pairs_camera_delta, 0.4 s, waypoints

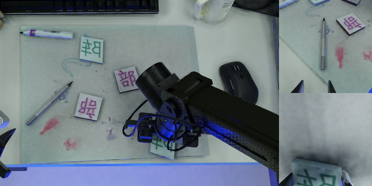R 52 95 892, -9 36 93, 99 10 6, 52. L -261 67 816, 48 -32 82, 75 64 -19, 27. Camera 874, 9 -37 -93

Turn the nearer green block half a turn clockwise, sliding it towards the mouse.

R: position x=+47 y=-1 z=+6 rotation rx=-0.4 ry=-0.7 rz=-1.2 grip=-1 | L: position x=+0 y=+0 z=-1 rotation rx=+0.4 ry=-0.2 rz=+0.0
